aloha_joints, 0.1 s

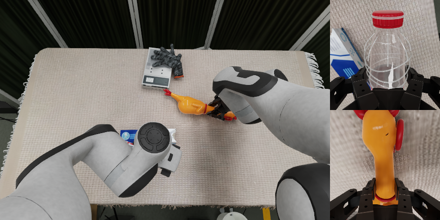R joints -2 27 2 -124 46 147 16, 561 -196 43, 7 41 -91, -98 18 0, 31. L joints -17 -3 -15 -155 10 150 24, 338 52 100, 1 11 -99, -94 33 2, 62. Camera 229 -6 844, 37 1 -93, 4 -100 1
[-0.305, -0.045, -0.255, -2.714, 0.174, 2.620, 0.416, 0.73, -0.031, 0.467, 0.043, -2.168, 0.803, 2.569, 0.274, 0.36]

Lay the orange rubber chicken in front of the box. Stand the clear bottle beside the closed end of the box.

[-0.315, -0.266, -0.056, -2.776, -0.268, 2.500, 0.951, 0.26, -0.005, 0.364, 0.041, -2.249, 0.776, 2.558, 0.318, 0.00]
